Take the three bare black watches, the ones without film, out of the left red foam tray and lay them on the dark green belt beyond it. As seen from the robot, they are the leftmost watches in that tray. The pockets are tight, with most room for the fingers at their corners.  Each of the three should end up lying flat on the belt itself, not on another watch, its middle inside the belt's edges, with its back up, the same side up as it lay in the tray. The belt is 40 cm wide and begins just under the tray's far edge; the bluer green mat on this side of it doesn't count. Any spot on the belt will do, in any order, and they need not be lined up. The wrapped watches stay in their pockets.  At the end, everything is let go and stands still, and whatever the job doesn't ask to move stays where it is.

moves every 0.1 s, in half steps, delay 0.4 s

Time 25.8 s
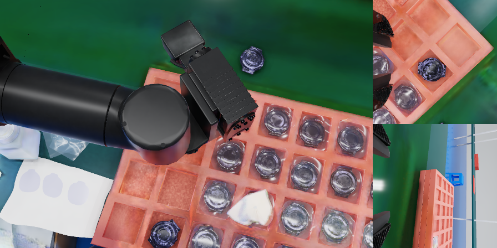C576 R601667298494529595600503505082e574689180 L512692291501600500586499550042e428627285

L476502459
L468502446500496500500
L464502434
L476502459
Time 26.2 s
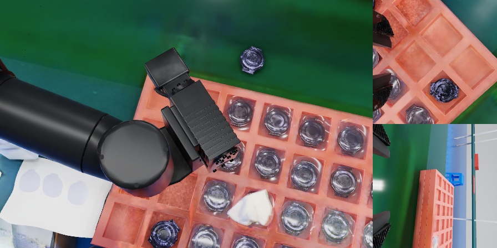C576 R601667298494529595600503505082e574689180 L507691280501600499586500551042e425627285

L476502459
L470500448
L467502436
L478502457500500498500
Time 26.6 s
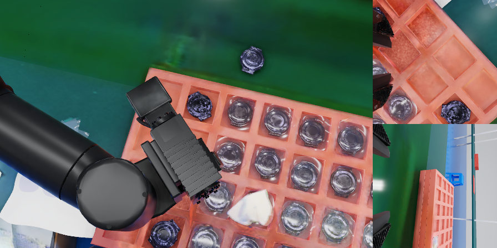C576 R601667298494529595600503505082e574689180 L501692270501600499586500552042e423627284

L483502466
L483504468
L483506466
L486504474
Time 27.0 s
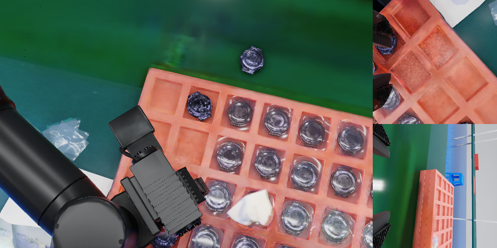C576 R601667298494529595600503505082e574689180 L496692260501600499585499552042e423627285

L489502479
L494502487
L499508494500498500500
L500512498
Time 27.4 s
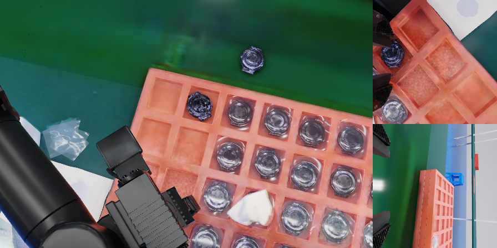C576 R601667298494529595600503505082e574689180 L492692253502600499585499553042e425627285

L497516496
L497516496
L497516494
L499510496
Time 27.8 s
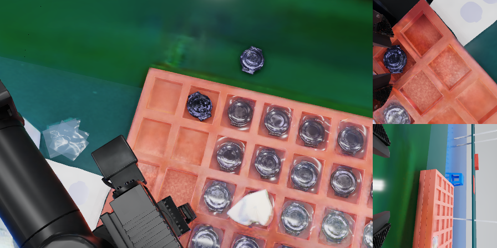C576 R601667298494529595600503505082e574689180 L492693252502600499585499553042e426627285

L500504498
hold
hold
hold
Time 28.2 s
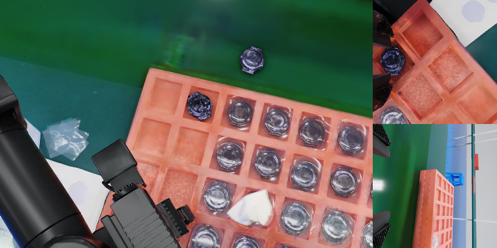C576 R601667298494529595600503505082e574689180 L491696251501600499585499553042e426628285

L502508500500508500500
L502516500500518498500
L500520500500520500500
L498520500500518500500
L500516502500510500500
L499512504
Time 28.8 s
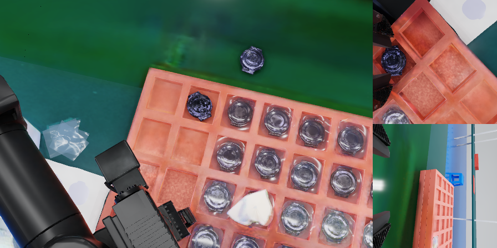C576 R601667298494529595600503505082e574689180 L492697250502600499588499547042e425629285

L500508502
L500508502
L500506502500498500495
L500506502500498500495
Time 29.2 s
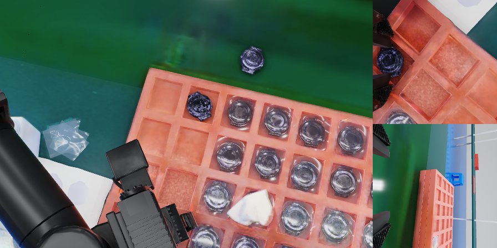C576 R601667298494529595600503505082e574689180 L492700250502600498592499540042e422629284

L498506500500494500495
L498506500500490500505
L498506500500488500500
L498506500498488502500
L498506500498488502500
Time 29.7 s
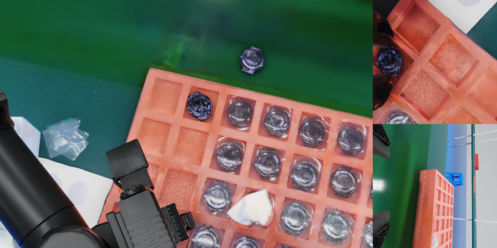C576 R601667298494529595600503505082e574689180 L492700251502600499591498541041e422630284

L498506500498488502500
L498506498498488500500
L498506498498488500500
L498506498498488502500
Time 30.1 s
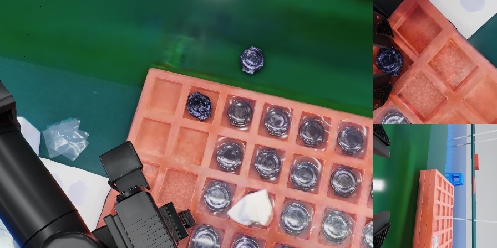C576 R601667298494529595600503505082e574689180 L492700251503600499588498548040e424630284

L498506498500490502500
L498504498500494502500
L498500498
L498498498500500502514
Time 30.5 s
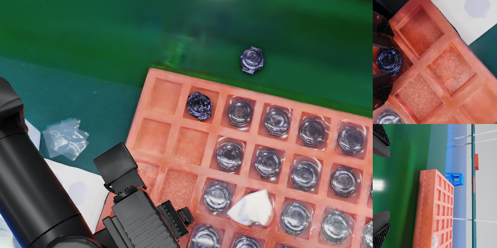C576 R601667298494529595600503505082e574689180 L492700251503600499583498555040e426632284

L500496500500504502500
L500494502500506500500
L503494504500506500494
L500496502500502500491e498484502
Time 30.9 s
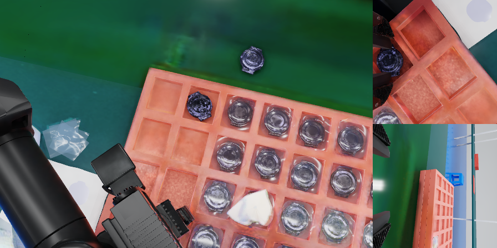C576 R601667298494529595600503505082e574689180 L492700251502600499582499557040e427633284

L500498502500500500492e503484504
L502496502
hold
hold
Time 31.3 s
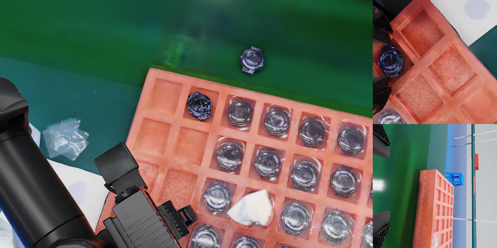C576 R601667298494529595600503505082e574689180 L492699251502600498584500554046e426632284

hold
hold
hold
hold
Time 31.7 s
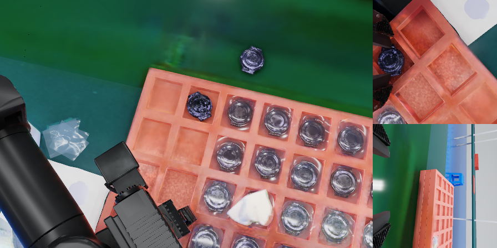C576 R601667298494529595600503505082e574689180 L492699251502600499584499554043e427630285

L500502502500510500495
L500504502500522500495
L499504504502526500500
L499504504502526500500
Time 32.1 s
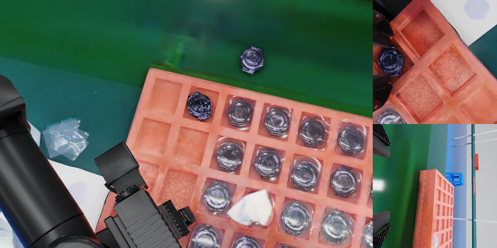C576 R601667298494529595600503505082e574689180 L492699251502600498584499554043e426630284

L496508503500514500500
L496512501
L498510498
L498508498
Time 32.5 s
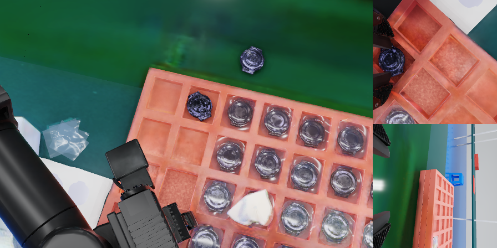C576 R601667298494529595600503505082e574689180 L492699251502600499593498537038e422629284

L498508498498498502495
L498508498498498502495
L498508498498492502495
L498508498498488500505
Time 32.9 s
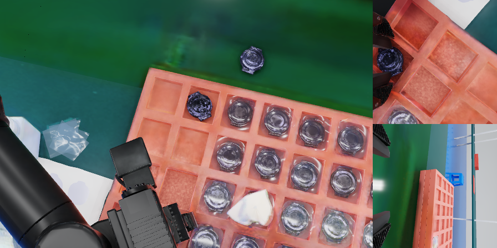C576 R601667298494529595600503505082e574689180 L492700251503600499593498536038e420629283

L498508498498486500500
L497508496498486500500
L497508496500488502500
L497508494500488502500
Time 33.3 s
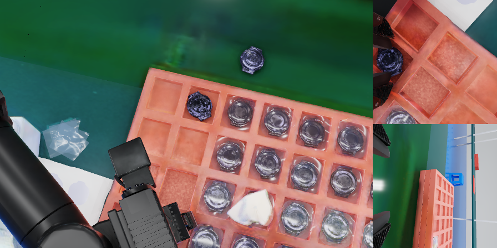C576 R601667298494529595600503505082e574689180 L492700251502600499591499540037e422629284

L497508494498488500500
L497508494498490500500
L499508494498488500500
L499508494498488502500
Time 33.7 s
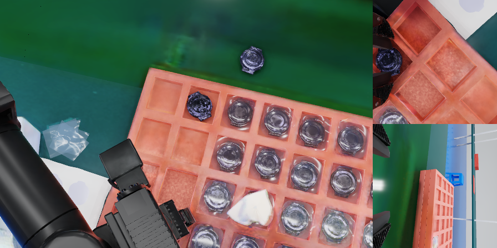C576 R601667298494529595600503505082e574689180 L492700252502600500587498550037e424630284

L499504492498494502500
L499502492
L499500494500502500514
L500498498500504500508
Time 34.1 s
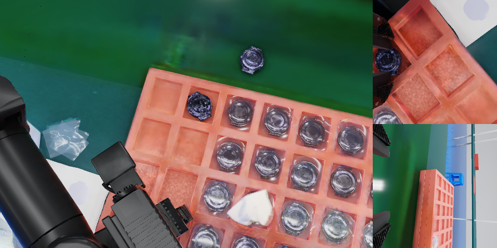C576 R601667298494529595600503505082e574689180 L491700252502600499582499557036e426631284

L500496498500506500505
L500494500500506500500e496480503
L500496500e498482502
L501496504
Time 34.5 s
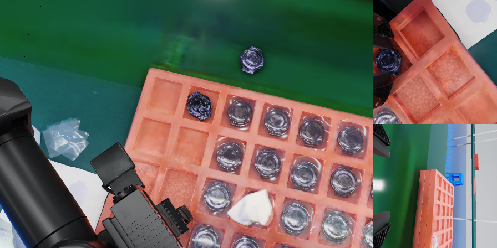C576 R601667298494529595600503505082e574689180 L492699251502600499583499556043e427632284

hold
hold
hold
hold
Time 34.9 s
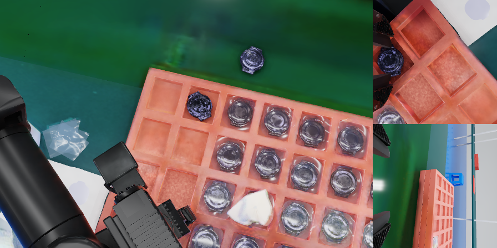C576 R601667298494529595600503505082e574689180 L492699251502600499584499554043e426630285

L502502498500514500495
L502504498500526500495
L500506500500520502500
L498506502500510502500
L498508500
L498510500
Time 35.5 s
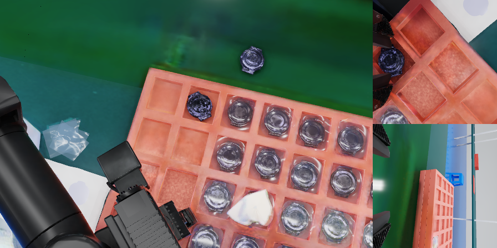C576 R601667298494529595600503505082e574689180 L492699250503600498589498546040e425630284

L500508500
L500508500
L500508500500500500495
L498506500500498500495
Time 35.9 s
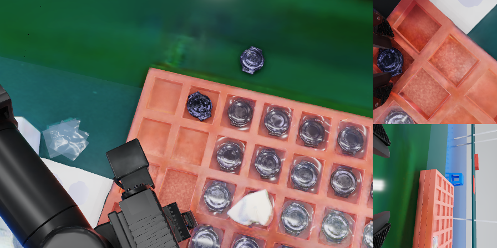C576 R601667298494529595600503505082e574689180 L492700251502600499591499542038e423630284

L498506500500494500495
L496506501500490500505
L496508501498490502500
L496508501498490502500
L496508501498488502500
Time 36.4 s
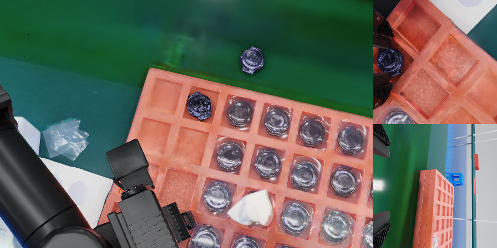C576 R601667298494529595600503505082e574689180 L492700251502600499590498543038e423630284

L494508501498488502500
L494508501498492502500
L494508501
L494508501
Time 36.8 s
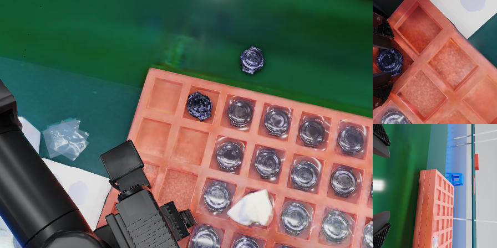C576 R601667298494529595600503505082e574689180 L492700251503600499587498549038e424630284

L494508501
L494508501
L494508501
L494508501
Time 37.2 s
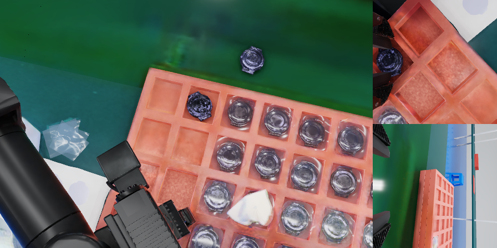C576 R601667298494529595600503505082e574689180 L492700251503600499586498551038e425631284

L494508501
L494508501
L494508501
L494508501
L494508501
L494508501
L494508501500494502500
L494508499500490502500
L494508499498490502500
L494508499498490502500
L494508499498490502500
L494508499498490502500
L496504499498494502500
L496500499e498502498
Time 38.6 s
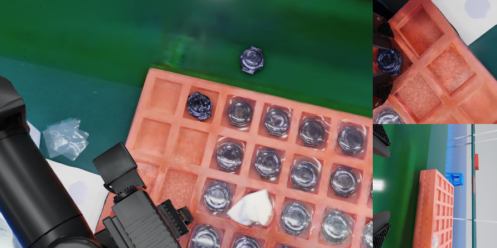C576 R601667298494529595600503505082e574689180 L492700251503600499583498556037e426632284

L498498498501500504514
L500496498501504504507
L504496497502516502500
L504498499502526500500
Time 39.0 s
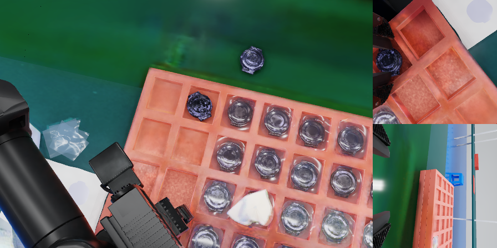C576 R601667298494529595600503505082e574689180 L492700251503600498581499558036e426633284

L500500502500516500500
Le492488501
Le500488502
hold
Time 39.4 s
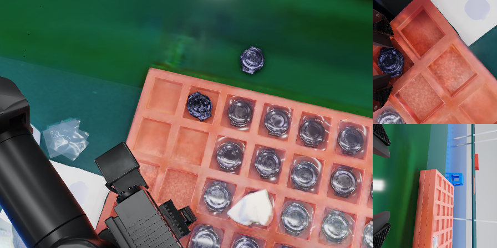C576 R601667298494529595600503505082e574689180 L492699251502600499587499549044e426632284

hold
hold
hold
hold
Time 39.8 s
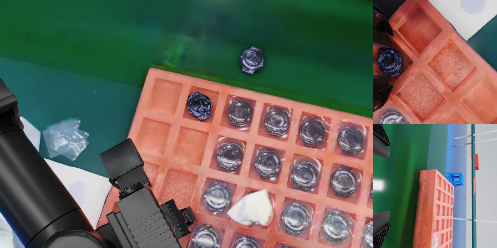C576 R601667298494529595600503505082e574689180 L492699251501600498588500548044e424631284

hold
hold
hold
L502500498500510498495
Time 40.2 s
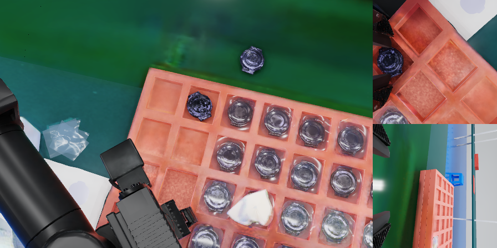C576 R601667298494529595600503505082e574689180 L492699251501600498588500548044e424631284

L504500497502518498495
L500504500500512500495
L498506500
L498508500e502494502
L498510500e504494501
L500508500
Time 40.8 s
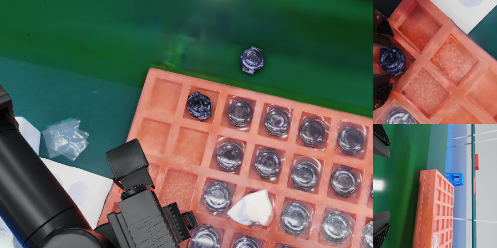C576 R601667298494529595600503505082e574689180 L493699251502600499591498540039e423630284

L500506500
L500506500500498500495
L500506500500498500495
L498506498500492500495
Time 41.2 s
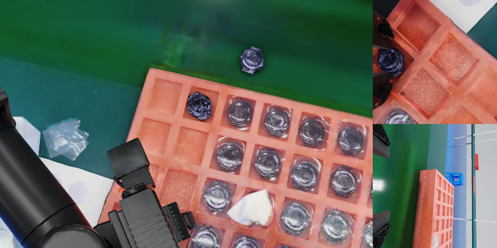C576 R601667298494529595600503505082e574689180 L492700251502600498591499541038e422629284

L498506500500488500505
L496506499500486502500
L496508499498486502500
L496508499498486502500
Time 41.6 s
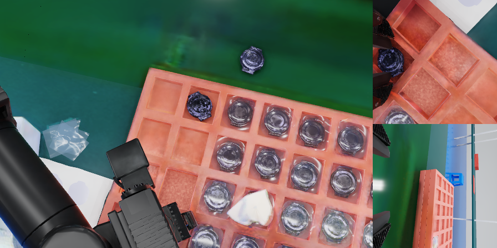C576 R601667298494529595600503505082e574689180 L492700251502600499590498543037e423629284

L496508499498486502500
L496508499498486502500
L496508499498486502500
L495508497498490502500
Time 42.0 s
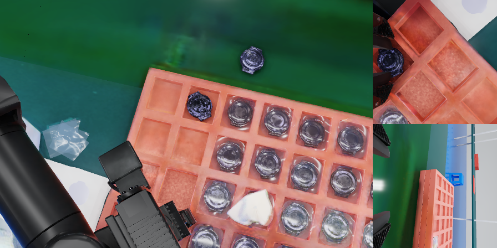C576 R601667298494529595600503505082e574689180 L492700251503600499586498551037e426630284

L495508497
L495508497
L496508499
L496508499
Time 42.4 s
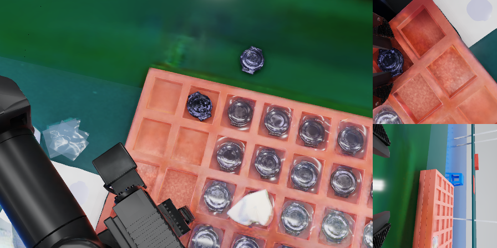C576 R601667298494529595600503505082e574689180 L492699251503600498582499558036e427632284

L496508499
L496508499
L496508499
L496508499
L496508499
L496508499
L496508499
L496508499
L493508497498500502500
L492508497
L492508497
L491508495
L492506497
L493504497
